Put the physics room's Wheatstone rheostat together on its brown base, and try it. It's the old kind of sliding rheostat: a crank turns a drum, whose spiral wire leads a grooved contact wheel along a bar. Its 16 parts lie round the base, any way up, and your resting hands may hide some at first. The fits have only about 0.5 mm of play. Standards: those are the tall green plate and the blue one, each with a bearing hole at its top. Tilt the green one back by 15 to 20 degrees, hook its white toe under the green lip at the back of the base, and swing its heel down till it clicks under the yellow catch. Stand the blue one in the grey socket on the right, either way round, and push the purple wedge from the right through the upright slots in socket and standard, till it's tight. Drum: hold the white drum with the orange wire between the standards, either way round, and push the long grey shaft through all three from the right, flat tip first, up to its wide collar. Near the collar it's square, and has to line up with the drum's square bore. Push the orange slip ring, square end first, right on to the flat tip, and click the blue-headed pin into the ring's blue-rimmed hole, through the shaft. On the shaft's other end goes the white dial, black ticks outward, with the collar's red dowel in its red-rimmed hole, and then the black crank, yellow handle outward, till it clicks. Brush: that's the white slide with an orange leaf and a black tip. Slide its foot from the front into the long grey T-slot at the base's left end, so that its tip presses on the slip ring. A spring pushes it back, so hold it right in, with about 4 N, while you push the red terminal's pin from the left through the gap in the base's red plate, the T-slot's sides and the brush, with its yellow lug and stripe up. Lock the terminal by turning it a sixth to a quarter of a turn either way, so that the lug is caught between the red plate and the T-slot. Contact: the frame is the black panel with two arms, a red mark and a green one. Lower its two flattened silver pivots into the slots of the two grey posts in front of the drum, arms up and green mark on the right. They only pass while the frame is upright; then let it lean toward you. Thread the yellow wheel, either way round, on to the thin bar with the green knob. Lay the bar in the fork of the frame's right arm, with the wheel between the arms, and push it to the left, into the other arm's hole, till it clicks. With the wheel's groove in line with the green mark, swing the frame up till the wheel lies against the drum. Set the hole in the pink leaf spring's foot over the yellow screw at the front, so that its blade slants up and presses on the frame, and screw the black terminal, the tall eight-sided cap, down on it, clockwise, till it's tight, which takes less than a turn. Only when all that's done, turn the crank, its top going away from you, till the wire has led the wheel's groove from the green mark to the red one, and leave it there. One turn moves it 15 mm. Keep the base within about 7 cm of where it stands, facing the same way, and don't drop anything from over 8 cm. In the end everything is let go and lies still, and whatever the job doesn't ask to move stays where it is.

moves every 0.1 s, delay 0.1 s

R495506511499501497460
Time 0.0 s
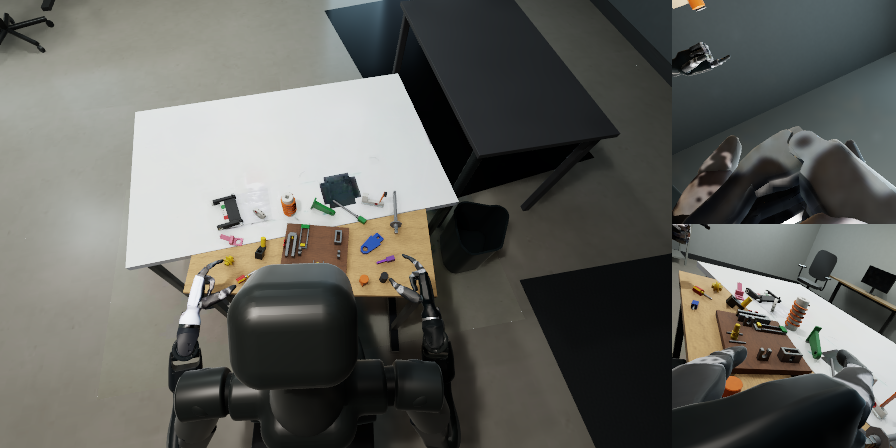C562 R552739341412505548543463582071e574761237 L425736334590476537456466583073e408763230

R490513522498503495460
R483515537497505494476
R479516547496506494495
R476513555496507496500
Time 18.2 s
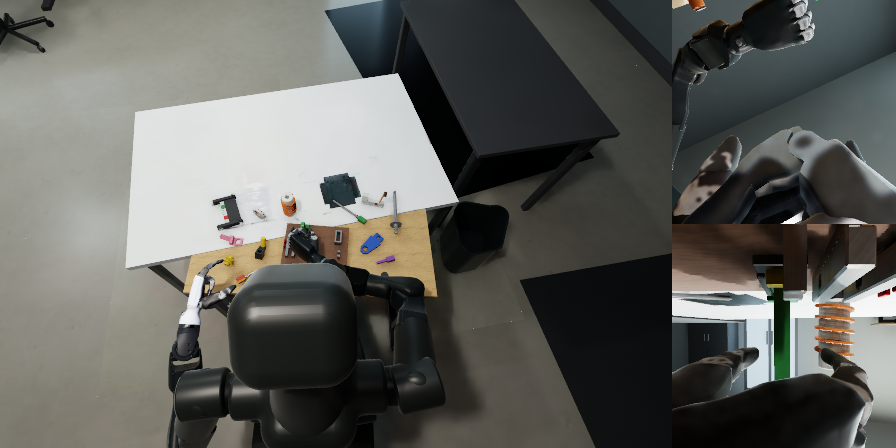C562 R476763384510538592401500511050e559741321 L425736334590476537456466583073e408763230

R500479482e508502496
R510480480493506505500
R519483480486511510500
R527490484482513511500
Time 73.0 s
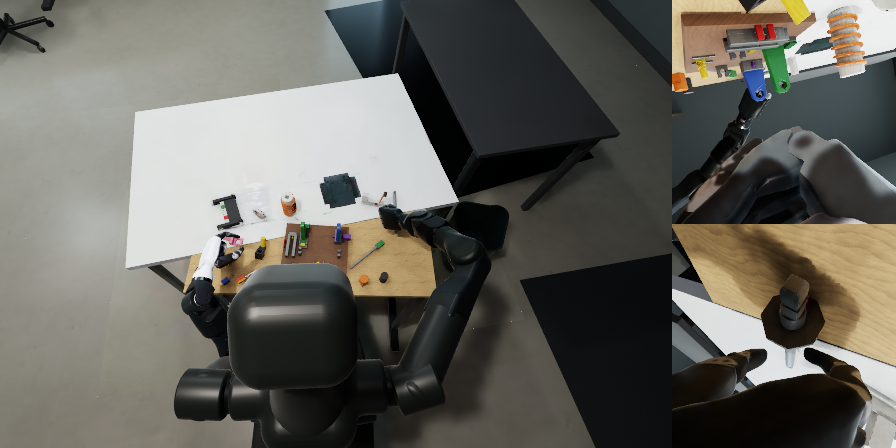C562 R561774406542568561414550503029e586694331 L430740363587521545461475588032e435770279

R505515507
R505517503499500499500
R503511500
R502506499
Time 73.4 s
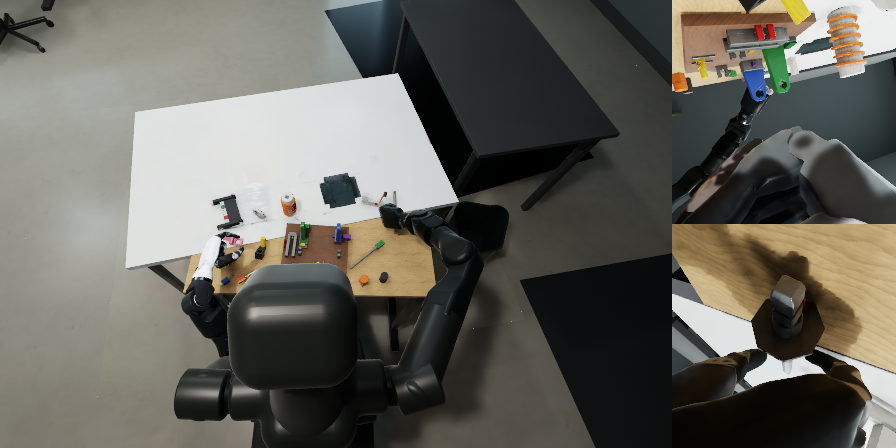C562 R563778408542568561414550503029e584698332 L430740363587521545461475588032e435770279

R501503499
R501503499
R501502499
R501502499
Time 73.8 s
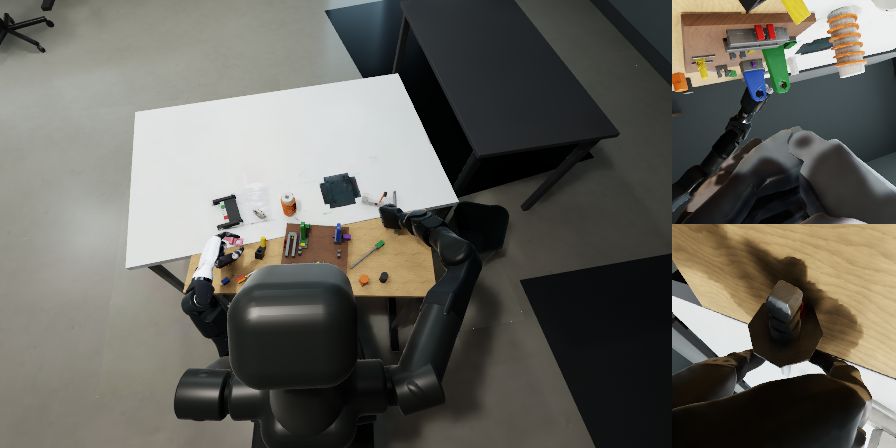C562 R563778408542568561414550503028e584698332 L430740363587521545461475588032e435770279

R501501499
hold
R501500500500500500474
R501500500500500500474
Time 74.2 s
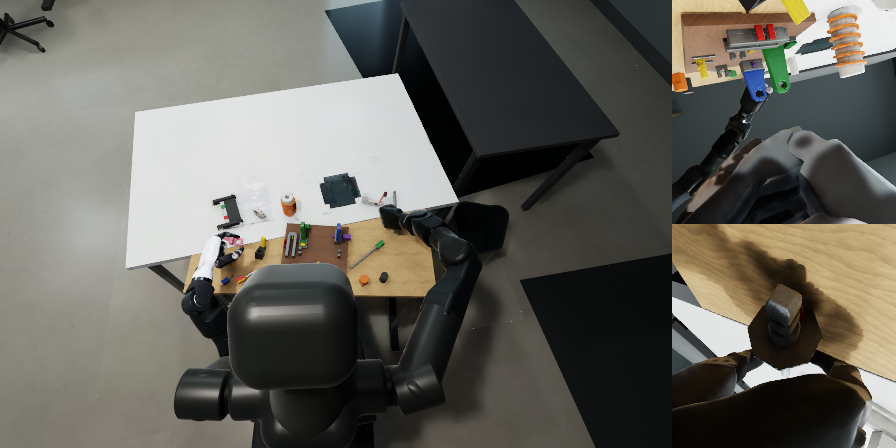C562 R563778408542568561414551503010e584698332 L430740363587521545461475588032e435770279

R500500500500500500494
R500500500500500500494
R500500500500500500494
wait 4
R500491500
R500482500
R502474500502503503495
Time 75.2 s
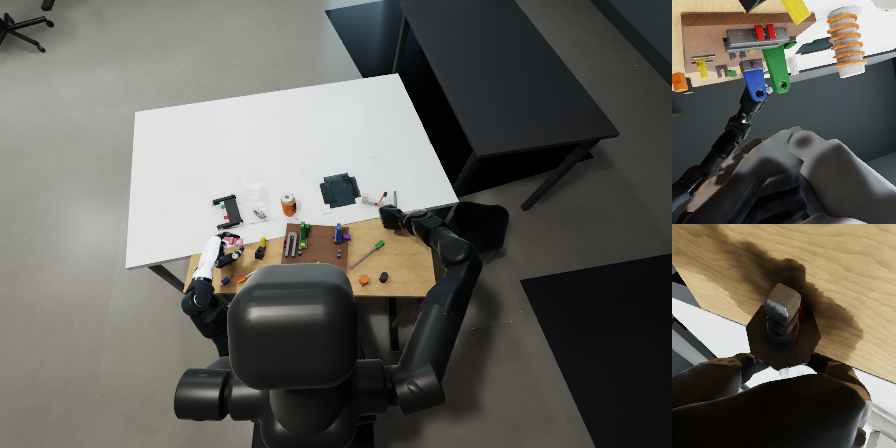C562 R562778407541568560414551501010e585697331 L430740363587521545461475588032e435770279

R506467503505506505495
R510480501509511511495
R509493502512515516495
R502506496511515519495
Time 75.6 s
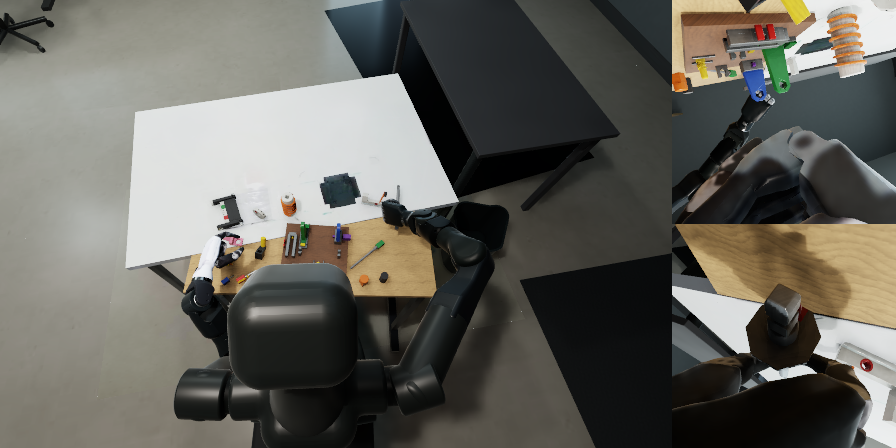C562 R562768410539566564409537518010e590696328 L430740363587521545461475588032e435770279

R497514491509514519495
R489511491509513520495
R484507492509513521495
R487502492508515519495
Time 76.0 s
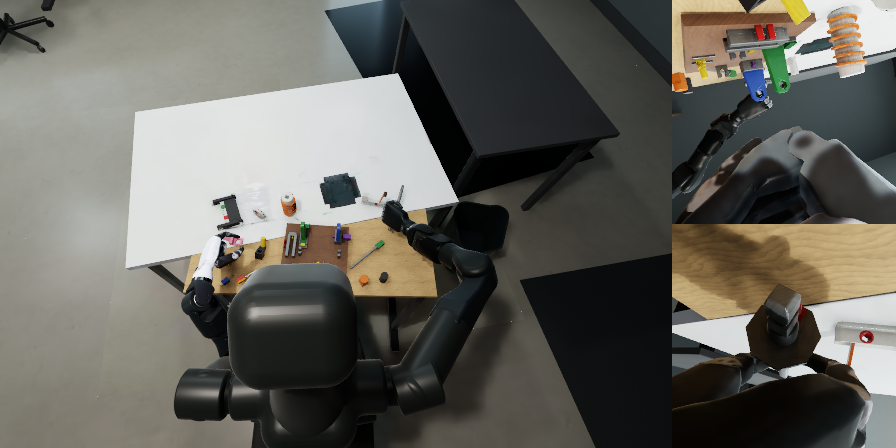C562 R559770408533567566408508538010e595705323 L430740363587521545461475588032e435770279

R490500492506516517495e505535482
R498497491505518515495e508543474
R507497489503522516495
R517505483499524515495
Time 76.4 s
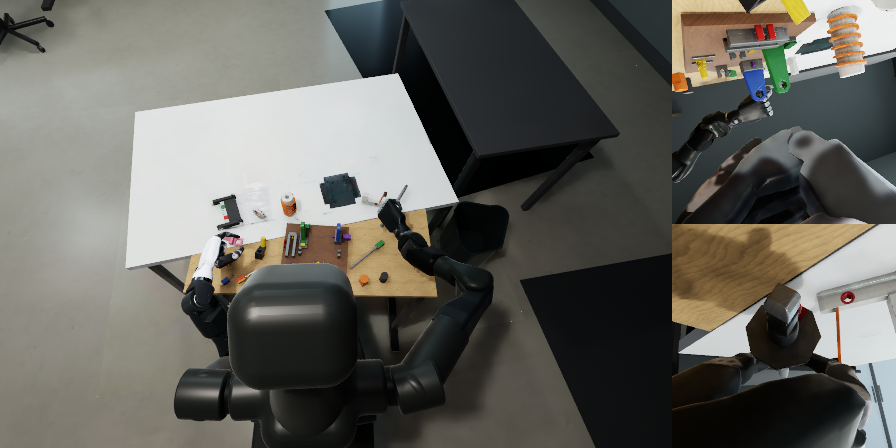C562 R558765408536568564421486560010e596718316 L430740363587521545461475588032e435770279

R520506480499524514495
R520512480498521512495e494544470
R518521479497518511495
R509528484496511507495
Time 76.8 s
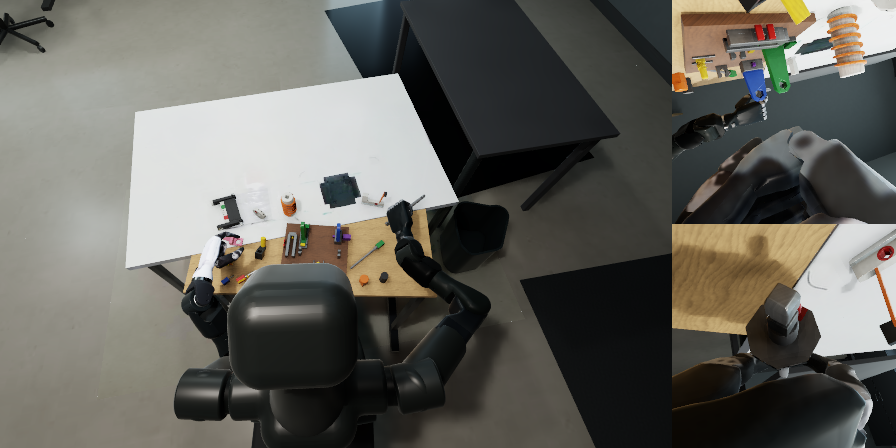C562 R567766403543574552445476580010e596731307 L430740363587521545461475588032e435770279

R501527491497504504495
R499516497e490518491
R500504500e493512493
R499502499
